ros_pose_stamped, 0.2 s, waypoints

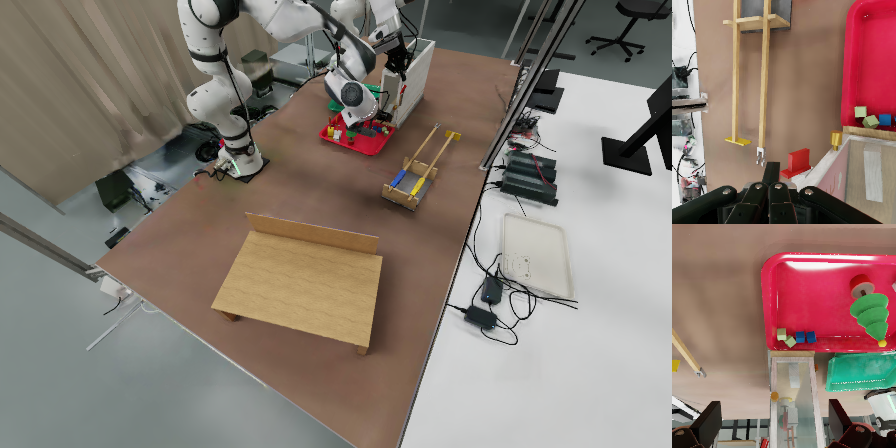R 490 -188 219, -3 76 -65, -100 -4 1, 88. L 515 26 293, 47 -1 -88, -88 1 -47, 0. Camera 846 -1158 864, -30 51 -81, 87 48 -2
right_pose: {position: {x: 0.4904, y: -0.1882, z: 0.2192}, orientation: {x: -0.652, y: 0.631, z: 0.305, w: 0.290}}
right_gripper: {position: 0.0876}
left_pose: {position: {x: 0.5149, y: 0.0257, z: 0.2932}, orientation: {x: -0.684, y: 0.689, z: -0.174, w: 0.168}}
left_gripper: {position: 0.0000}

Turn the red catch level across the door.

right_pose: {position: {x: 0.4919, y: -0.1872, z: 0.2191}, orientation: {x: -0.651, y: 0.631, z: 0.305, w: 0.292}}
left_pose: {position: {x: 0.5334, y: 0.0188, z: 0.2708}, orientation: {x: -0.674, y: 0.698, z: -0.175, w: 0.168}}
left_gripper: {position: 0.0001}
